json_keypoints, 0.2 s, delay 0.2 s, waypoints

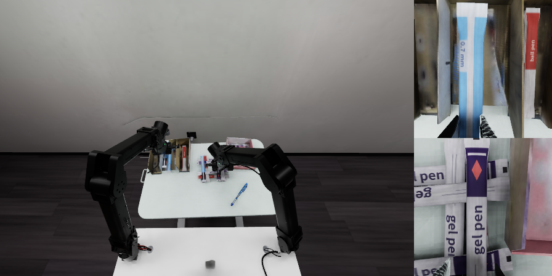R 372 -86 49, 32 -2 -95, -3 -100 2, 35. L 428 217 137, 32 2 -95, 5 -100 -1, 17. Camera -87 -9 863, 64 0 -77, -4 -100 -3
{"right": {"points": [333.6, -83.7, 162.4, 372.6, -59.0, 48.3, 371.2, -113.9, 49.2]}, "left": {"points": [389.8, 214.8, 251.0, 429.3, 199.1, 137.2, 427.5, 235.8, 137.5]}}

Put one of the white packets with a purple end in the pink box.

{"right": {"points": [331.3, -87.8, 144.4, 370.5, -63.1, 30.4, 369.0, -117.7, 31.1]}, "left": {"points": [390.7, 215.6, 250.6, 430.0, 206.9, 136.9, 428.8, 229.9, 137.1]}}
